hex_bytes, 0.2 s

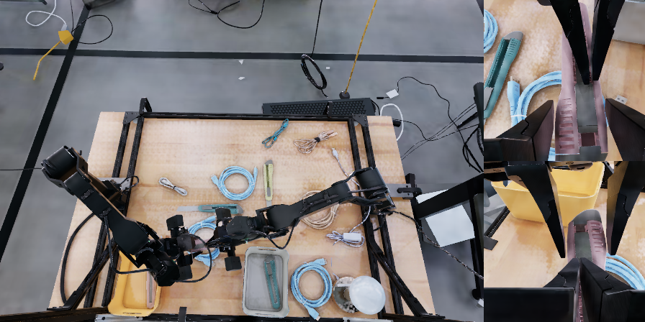R -98 910 132, -83 53 -19, -23 0 97, 0. L -131 918 134, 63 75 19, 24 5 -97, 35. Camera 1033, 0 91 41, 100 0 0

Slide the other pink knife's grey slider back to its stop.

82A7FD84E800800800FFF8167FE7FA7FA80E7F6FFF
